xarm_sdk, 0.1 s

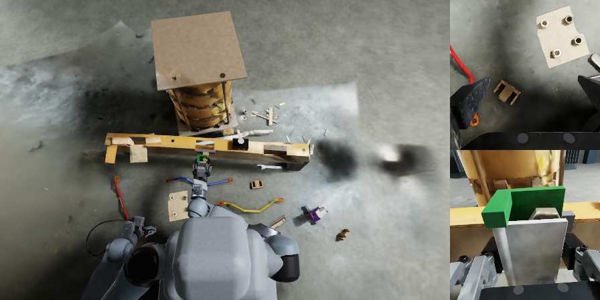R 485 73 341, 97 -8 -22, -8 -100 1, 54. L 154 378 234, 43 -6 -90, -15 -99 0, 101. Camera 57 -22 1546, 36 -2 -93, -2 -100 1
right.set_servo_cartesian([484.7, 72.9, 340.8, 178.5, -77.2, -2.9])
right.set_gripper_position(452)
left.set_servo_cartesian([154.4, 378.0, 234.1, -179.9, -25.8, -8.8])
left.set_gripper_position(850)

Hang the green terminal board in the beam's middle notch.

right.set_servo_cartesian([483.5, 81.8, 338.1, 178.4, -76.5, -2.5])
right.set_gripper_position(328)
left.set_servo_cartesian([154.4, 378.1, 234.1, -179.9, -25.8, -8.8])
